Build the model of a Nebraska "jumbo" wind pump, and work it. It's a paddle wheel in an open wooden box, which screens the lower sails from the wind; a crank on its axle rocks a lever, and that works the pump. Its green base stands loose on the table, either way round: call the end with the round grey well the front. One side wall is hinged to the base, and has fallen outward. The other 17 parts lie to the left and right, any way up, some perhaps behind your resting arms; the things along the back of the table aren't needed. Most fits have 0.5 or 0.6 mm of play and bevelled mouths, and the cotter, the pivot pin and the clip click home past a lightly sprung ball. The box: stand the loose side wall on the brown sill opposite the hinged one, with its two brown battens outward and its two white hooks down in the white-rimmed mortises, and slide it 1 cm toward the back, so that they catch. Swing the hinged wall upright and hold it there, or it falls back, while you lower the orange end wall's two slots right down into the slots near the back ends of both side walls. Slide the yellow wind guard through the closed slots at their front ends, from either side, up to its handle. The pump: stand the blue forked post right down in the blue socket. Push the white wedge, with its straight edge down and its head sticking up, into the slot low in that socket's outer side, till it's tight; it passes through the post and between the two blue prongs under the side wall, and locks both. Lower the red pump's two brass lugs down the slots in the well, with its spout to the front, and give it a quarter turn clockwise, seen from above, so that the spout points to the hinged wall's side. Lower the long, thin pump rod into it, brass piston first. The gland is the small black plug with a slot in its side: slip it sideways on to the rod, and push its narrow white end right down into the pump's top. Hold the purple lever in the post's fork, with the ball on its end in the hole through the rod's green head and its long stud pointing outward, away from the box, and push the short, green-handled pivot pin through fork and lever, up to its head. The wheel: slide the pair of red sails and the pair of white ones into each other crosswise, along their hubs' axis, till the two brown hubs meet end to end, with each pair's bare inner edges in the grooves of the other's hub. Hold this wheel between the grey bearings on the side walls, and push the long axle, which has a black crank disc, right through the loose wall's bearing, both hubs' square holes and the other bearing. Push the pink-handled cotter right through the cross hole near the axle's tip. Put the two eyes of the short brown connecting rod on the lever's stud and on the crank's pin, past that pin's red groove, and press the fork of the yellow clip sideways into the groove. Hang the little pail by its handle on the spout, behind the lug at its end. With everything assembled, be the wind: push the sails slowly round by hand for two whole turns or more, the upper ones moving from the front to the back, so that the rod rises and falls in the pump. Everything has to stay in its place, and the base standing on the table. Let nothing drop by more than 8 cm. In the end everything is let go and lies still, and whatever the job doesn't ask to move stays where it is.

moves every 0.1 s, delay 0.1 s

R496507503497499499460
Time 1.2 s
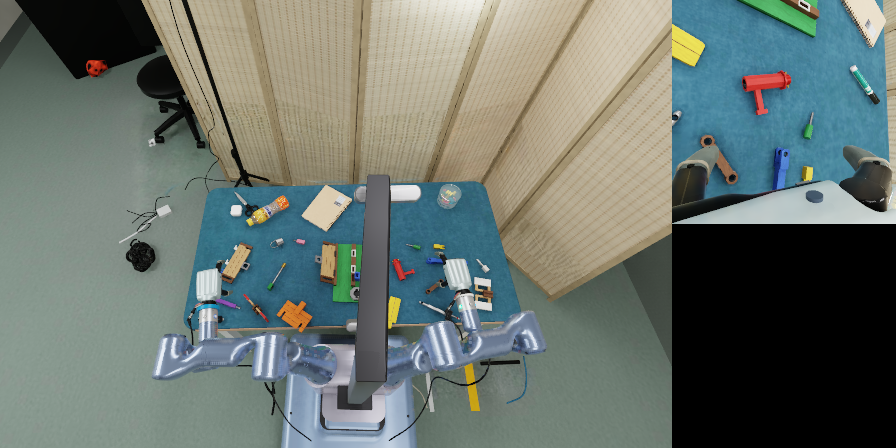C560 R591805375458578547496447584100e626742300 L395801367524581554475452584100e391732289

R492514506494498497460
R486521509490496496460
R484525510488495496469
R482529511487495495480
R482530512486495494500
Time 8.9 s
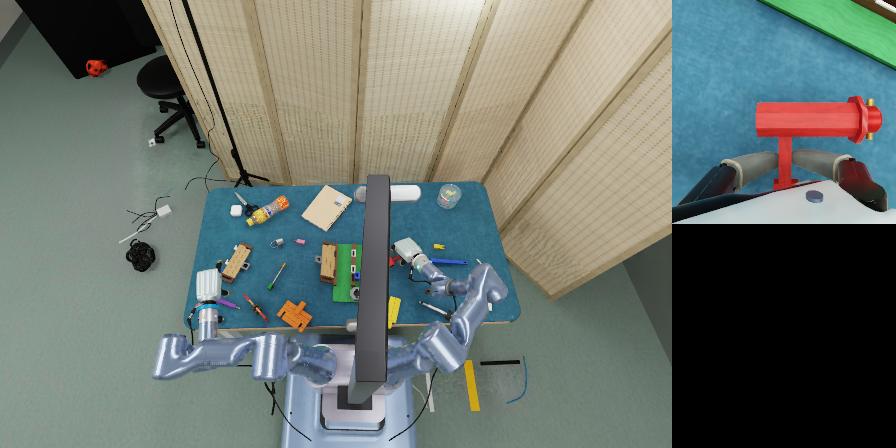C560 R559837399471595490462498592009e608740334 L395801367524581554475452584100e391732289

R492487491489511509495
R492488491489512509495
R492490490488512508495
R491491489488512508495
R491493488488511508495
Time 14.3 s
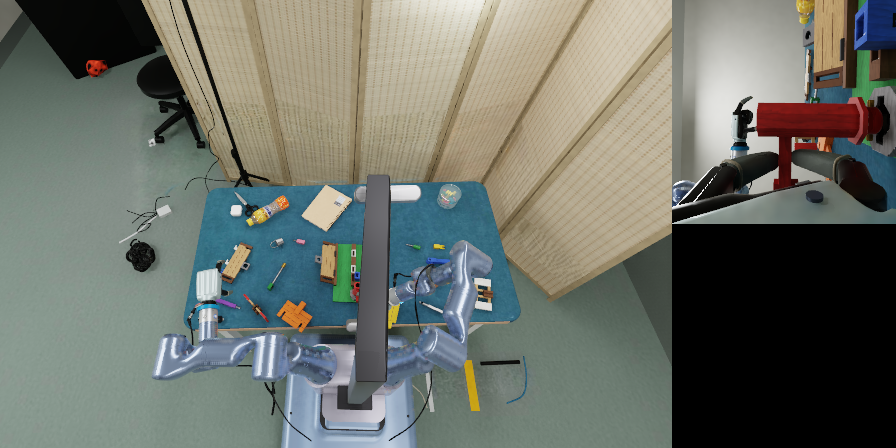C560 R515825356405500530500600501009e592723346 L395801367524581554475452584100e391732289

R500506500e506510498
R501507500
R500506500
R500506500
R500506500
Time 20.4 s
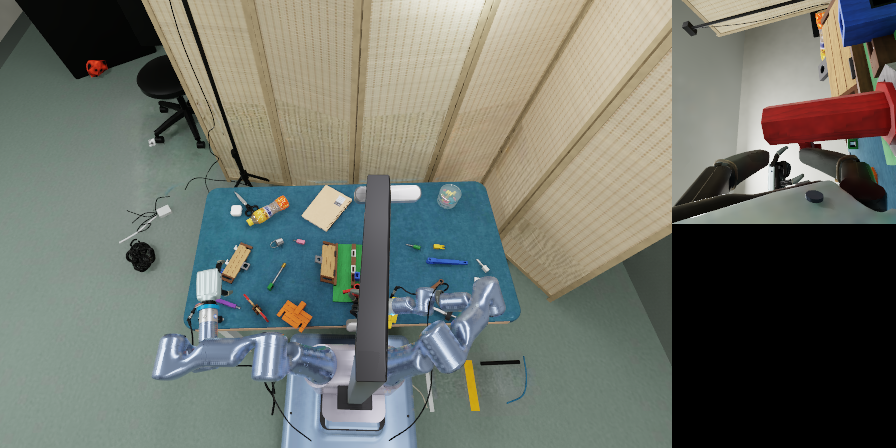C560 R509825360423480561472596497024e610751328 L395801367524581554475452584100e391732289

R497500508
R498501508
R499500505
R500501502
hold
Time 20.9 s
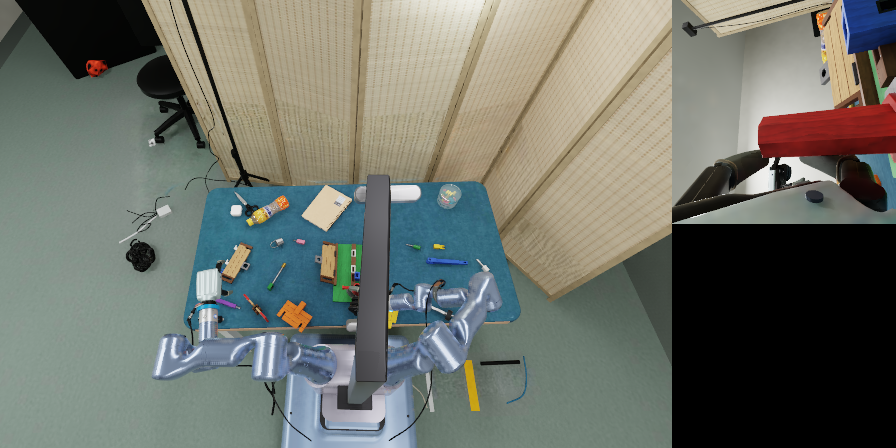C560 R508825362423480560472596496024e608750330 L395801367524581554475452584100e391732289

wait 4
R501500497
R500500492
R503501489
R505501490
R507501492
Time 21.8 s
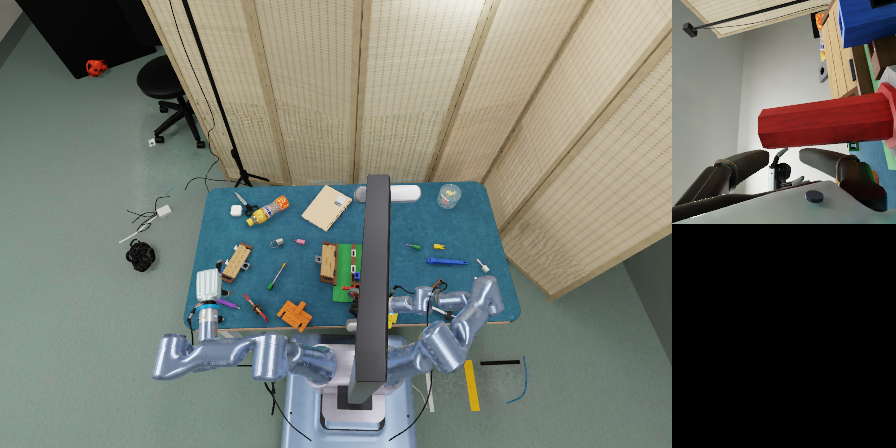C560 R509825360424480561472596497024e610751328 L395801367524581554475452584100e391732289

R506501493
R505501493
R505501493
R505500493
R504500495
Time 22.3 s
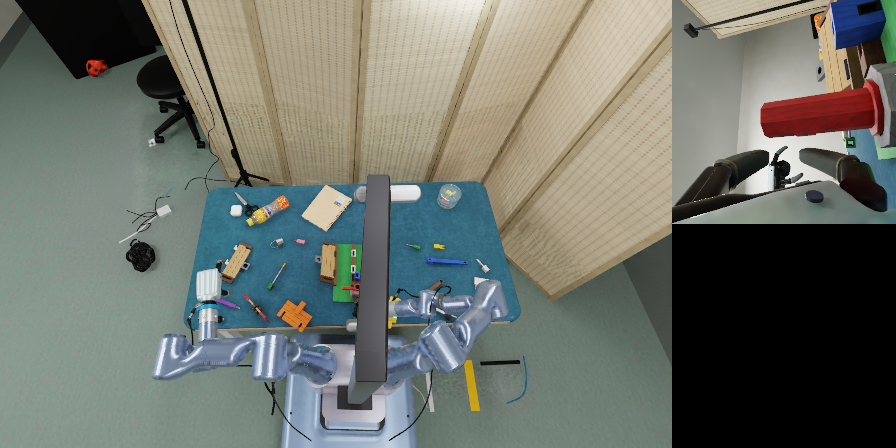C560 R512826357424480561472596497024e612752325 L395801367524581554475452584100e391732289

R501500497
R500499498
R500499498
hold
R499499498
R499499498
R499499499
R499499499
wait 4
R505491501497503504500 L501505504498502504460
R511484502493507508500 L502510508497503508460
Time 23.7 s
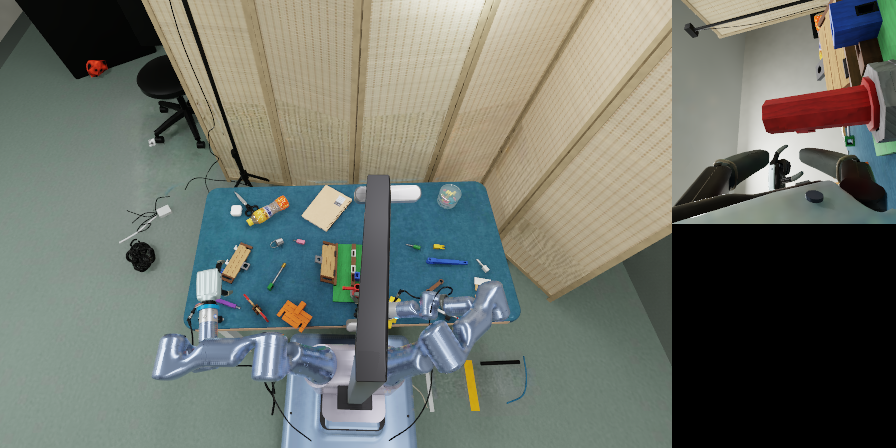C560 R513826357424480562471596496024e613750324 L395801367523581553476452584089e391732290

R515480504491509511500 L504515513495505511468
R517479505490510512500 L505518515494506513488
R517479505490511512500 L506521518493507515494
R517480505490511512500 L506522519493507515500
R518482504489511512500 L506522519493507515500
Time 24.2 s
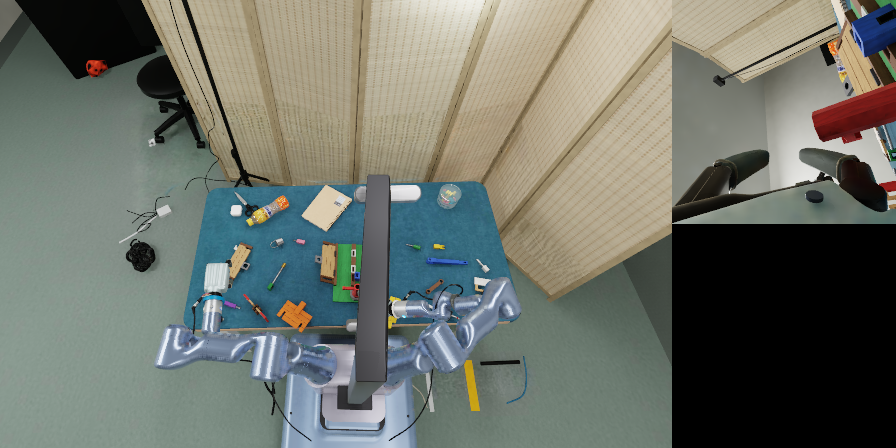C560 R520816359440478577452587487024e616742323 L396809374507590543495457590046e392733297

R518484505489510512500 L506522519493507516500
R517485505490510512500 L507522519493508516500
R517485505490510512500 L508522519492508515500
R518486505490511512500 L507522519492507516500
R518487506490511512500 L507522519493507516500
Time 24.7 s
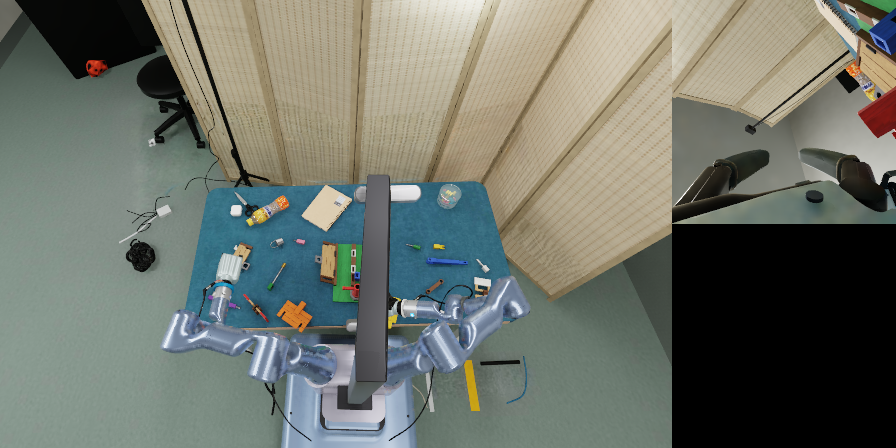C560 R529807362462485591430569482024e619736321 L398821384482594530519474595046e395734308

R518488506489511512500 L507523518493507515500
R518488505490511512500 L507523518493507515500
R518489505490511512500 L507521518493507514500
R518490505490511512500 L508520517493506513500
R518489506490511512500 L506516514495505511500
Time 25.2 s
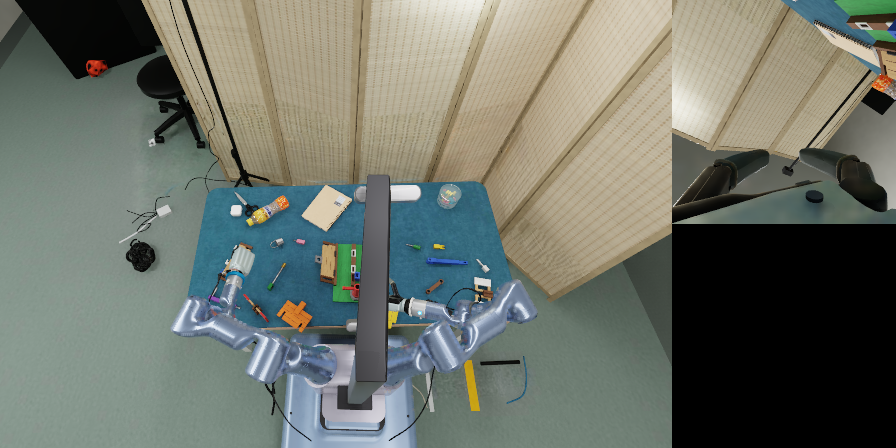C560 R537802364480497598415551484024e621734318 L400831392462590522534491594046e399737317

R518490505489511512500 L506513511496504508500
R518489505490510512500 L503508505497502505500
R518490505490510512500 L503503502
R518490505490511512500e506495486
R517490505489511512500e506495485
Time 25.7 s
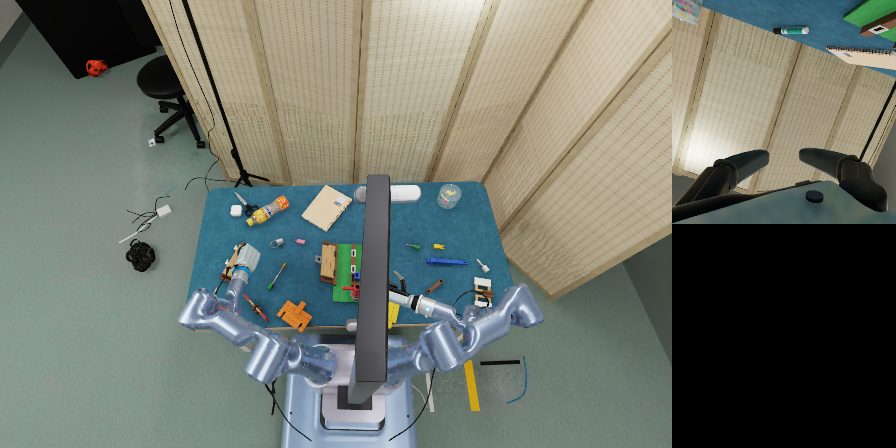C560 R546796367499516599404527494024e623731314 L401835395454586519538500592046e402738322

R517488506490511512500
R518488506491511512500
R518489505490511512500
R518489505490511512500
R517489506490511512500
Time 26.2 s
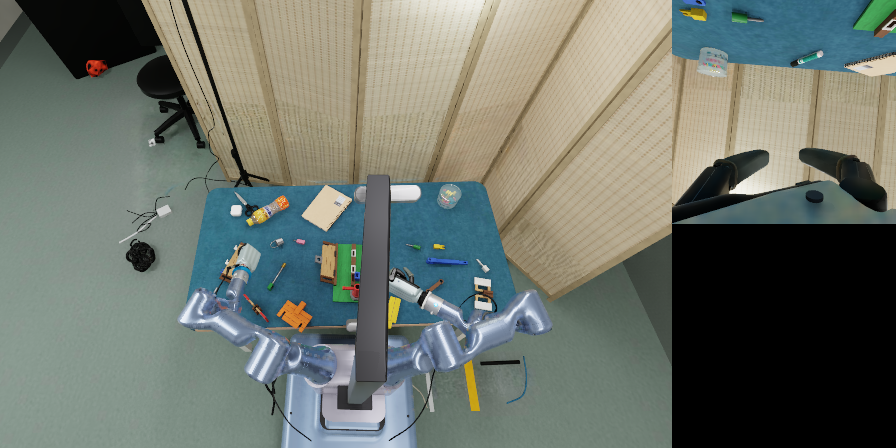C560 R555791370512536592401506510024e625727309 L401835395454586519538500592046e402738322

R517490506490511512500
R517490506490511512500
R518490506490511512500
R518490506490511511500
R518490506490511511500
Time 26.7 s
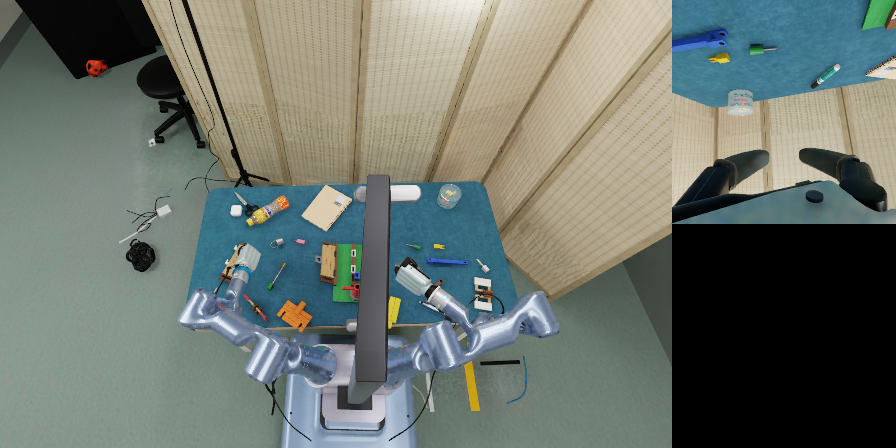C560 R562787373518555582404491527024e625721306 L401835395454587519538500592046e402738322

R517491506490511512500
R518491506490511512500
R518492505490511512500
R518493506490511511500
R517494506490510511500
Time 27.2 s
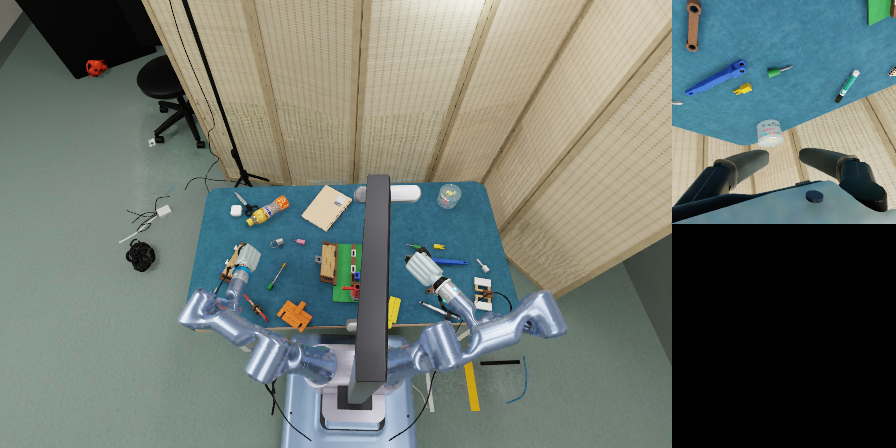C560 R571783375518574565415479548024e624713304 L401835395454587519538500592046e402738322

R517495506490510511500
R510497504494506506500
R509498503495505505500
R509499503494506507500
R511499504494507507500
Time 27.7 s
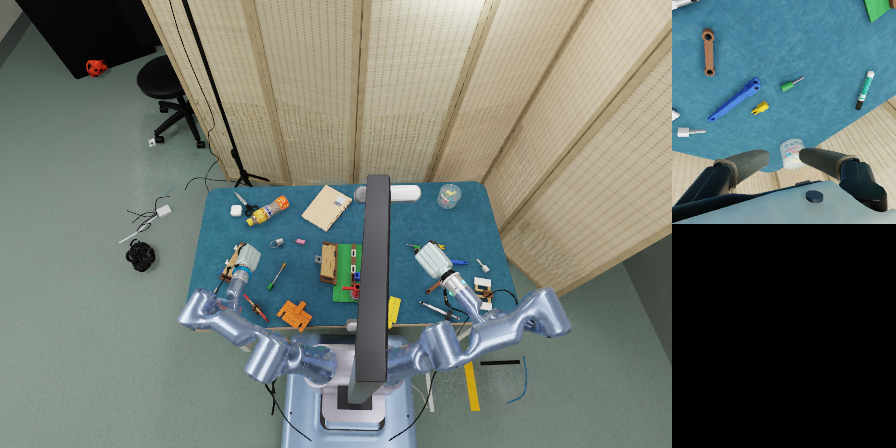C560 R577782378514585551426474563024e622706303 L401835395454587519538500592046e402738322

R505499502496504504500
R504500501497503503500
R505500502496503504500
R507501503496504505500
R508500503496504504500
